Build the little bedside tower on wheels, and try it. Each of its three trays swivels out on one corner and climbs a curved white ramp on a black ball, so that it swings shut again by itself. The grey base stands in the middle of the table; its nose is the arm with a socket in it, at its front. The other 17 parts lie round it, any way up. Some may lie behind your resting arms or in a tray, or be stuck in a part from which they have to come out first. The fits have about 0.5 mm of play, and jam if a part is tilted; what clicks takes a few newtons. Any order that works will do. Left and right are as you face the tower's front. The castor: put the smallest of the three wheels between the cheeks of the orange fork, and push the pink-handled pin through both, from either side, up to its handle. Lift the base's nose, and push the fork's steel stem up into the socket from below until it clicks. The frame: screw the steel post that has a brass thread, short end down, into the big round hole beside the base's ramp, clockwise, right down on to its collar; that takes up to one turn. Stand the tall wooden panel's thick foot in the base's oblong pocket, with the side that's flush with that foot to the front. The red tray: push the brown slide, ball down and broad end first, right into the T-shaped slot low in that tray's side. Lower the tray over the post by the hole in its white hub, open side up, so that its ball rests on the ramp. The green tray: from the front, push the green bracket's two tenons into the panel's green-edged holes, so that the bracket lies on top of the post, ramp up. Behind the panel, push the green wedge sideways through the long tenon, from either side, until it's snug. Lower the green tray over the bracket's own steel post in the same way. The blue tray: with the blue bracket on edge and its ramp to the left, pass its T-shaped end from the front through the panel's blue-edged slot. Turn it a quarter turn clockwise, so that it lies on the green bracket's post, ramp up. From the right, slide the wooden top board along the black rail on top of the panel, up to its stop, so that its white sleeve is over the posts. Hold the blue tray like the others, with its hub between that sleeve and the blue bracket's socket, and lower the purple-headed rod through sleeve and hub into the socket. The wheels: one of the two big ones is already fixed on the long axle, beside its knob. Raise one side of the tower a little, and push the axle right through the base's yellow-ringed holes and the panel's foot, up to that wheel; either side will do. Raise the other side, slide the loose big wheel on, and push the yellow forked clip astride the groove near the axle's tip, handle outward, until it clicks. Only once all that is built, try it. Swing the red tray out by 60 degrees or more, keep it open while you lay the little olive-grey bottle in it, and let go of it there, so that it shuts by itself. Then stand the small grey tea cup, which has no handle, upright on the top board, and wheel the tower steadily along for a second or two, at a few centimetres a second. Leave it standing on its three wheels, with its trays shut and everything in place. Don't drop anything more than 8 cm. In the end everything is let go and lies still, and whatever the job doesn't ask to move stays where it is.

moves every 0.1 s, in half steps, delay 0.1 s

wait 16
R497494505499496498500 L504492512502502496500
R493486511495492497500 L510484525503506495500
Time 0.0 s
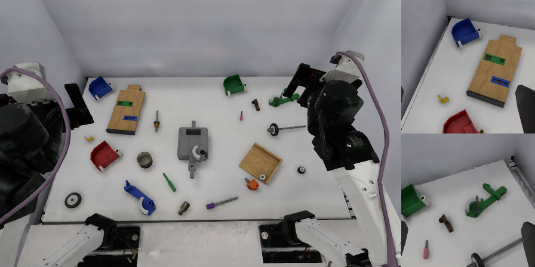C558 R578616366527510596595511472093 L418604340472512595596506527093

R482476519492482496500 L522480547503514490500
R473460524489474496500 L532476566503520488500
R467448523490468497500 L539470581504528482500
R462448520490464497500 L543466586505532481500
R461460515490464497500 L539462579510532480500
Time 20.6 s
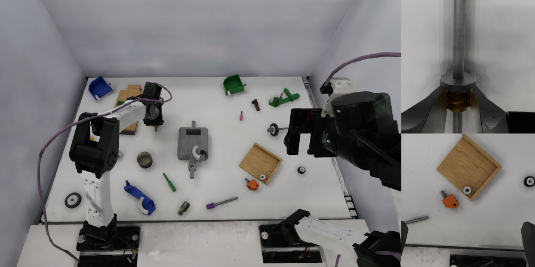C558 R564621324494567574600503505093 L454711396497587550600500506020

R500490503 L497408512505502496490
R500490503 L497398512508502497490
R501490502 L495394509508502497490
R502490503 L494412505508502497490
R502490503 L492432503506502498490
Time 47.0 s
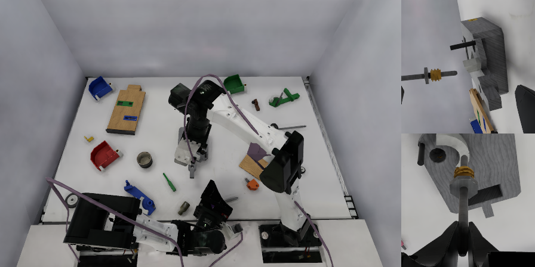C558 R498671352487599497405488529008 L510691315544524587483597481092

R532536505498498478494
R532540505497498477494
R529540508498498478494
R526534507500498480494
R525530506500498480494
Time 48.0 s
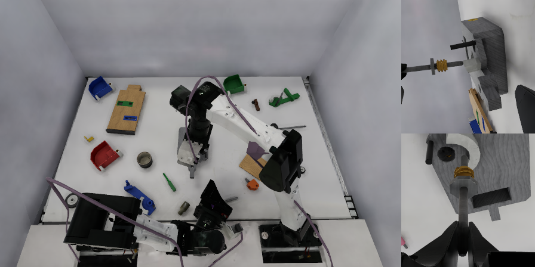C558 R500674353491600497404492527008 L510691315544524587484597481092

R521520501500500484494
R522518503500500484494
R522518503500500484494
R522516503500500484494
R522516503500500484494
R521516501500500484494
R522516503500500484494
R522516503500500484494
R521516501500500484494
R522516503500500484494
R522516503500500484494
R528522503500500484494
R532526502500500484494
R537528504500500484494
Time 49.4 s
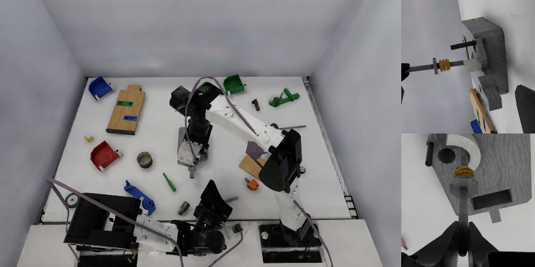C558 R500676353492600496404493527008 L510691315544524587484597482092

R531516504502500486494
R527502505504500489494
R514490502505498491494
R507484499505498491494
R509484498504498489494
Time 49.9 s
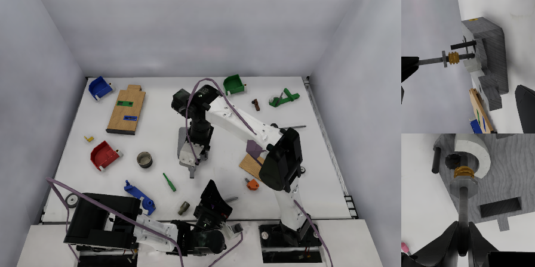C558 R501679354494600494404495528008 L510691315544524587484597482092

R510484500504500489494
R516494498503500488494
R521504494500500484494
R521506494500500484494
R521506494500500484494
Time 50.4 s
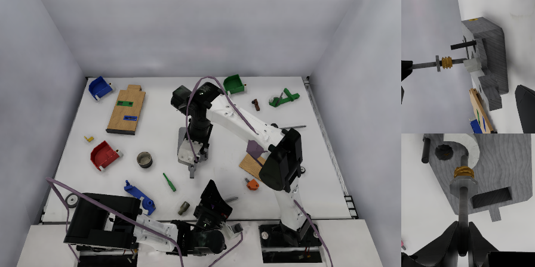C558 R500676355491600497404492527008 L510691315544524587484597482092

R521506494500500484494
R521506494500500484494
R521506494500500484494
R518506494499500486494
R513506494499500488494
R506504495499500493494
hold
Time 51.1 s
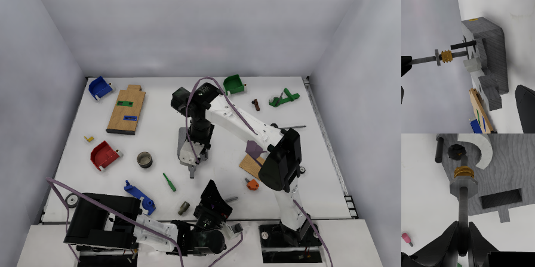C558 R502677354496600497404497527008 L510691315544524587484597482092

hold
hold
hold
hold
hold
hold
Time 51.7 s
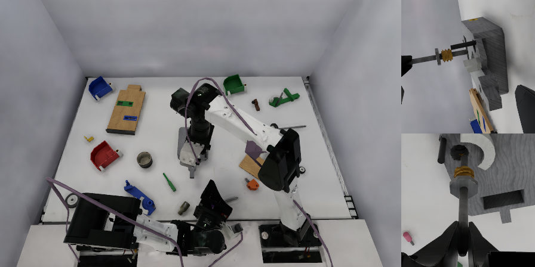C558 R502677354497600497404498527008 L510691315544524587484597482092

hold
R501506502
R503510500502502496494
R506512498
R508516497502502493494
R505518496
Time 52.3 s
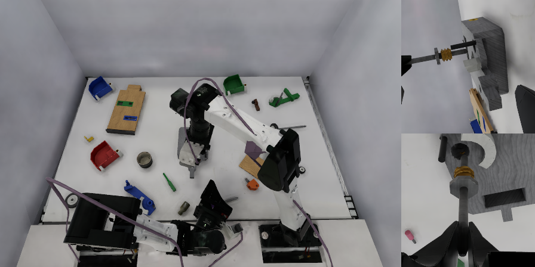C558 R503677354498600498404499528008 L510691315544524587484597482092

R504514499
R504512499
R504512499
R504512499
R503512500
R503512500
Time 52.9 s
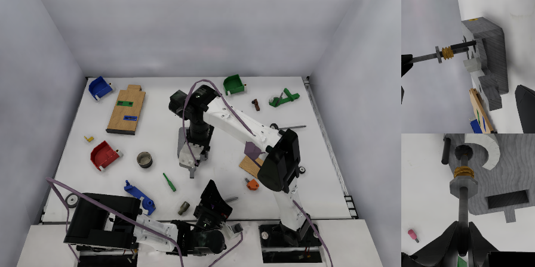C558 R503677353500600498404501528008 L510691315544524587484597482092

R503508500
R503506500
R503506500
R503506500
R501506502
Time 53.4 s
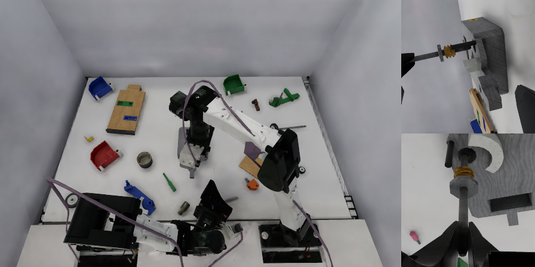C558 R504678353501600498404502528008 L510691315544524587484597482092

R501506502
R501504502
R501504502
R501504502
R501504502
R501504502
R501504502
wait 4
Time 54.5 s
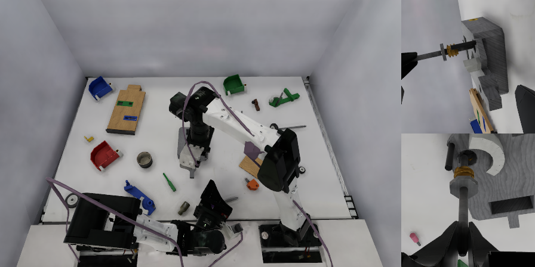C558 R504679353501600497404502528008 L510691315544524587484597482092

hold
R500498503502498503494
R498500504504498505494
R498498504504498505494
R495488504505498506494
R495482504506498508494
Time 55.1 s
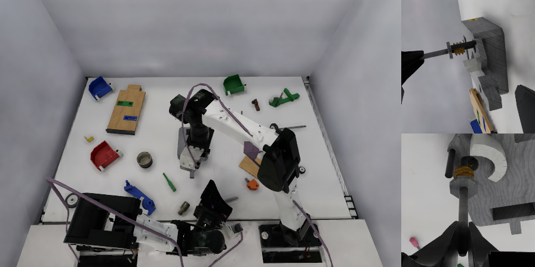C558 R504682353502600497404503528008 L510691315544524587484597482092

R497480502505498506494
R501480502504498505494
R500478503504498505494
R498478501504498505494
R498478501505498506494
R498476501505498506494
R500478503504498505494
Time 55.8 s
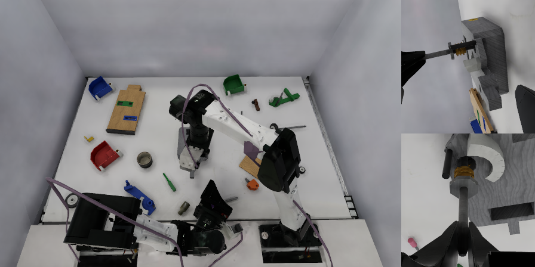C558 R503682353501600497404502528008 L510691315544524587484597482092

R500478500504498505494
R500476500504498505494
R498478501504498505494
R500468503504498505494
R500460503504498505494
R498460504505498506494
R497462502505498506494
R502478499
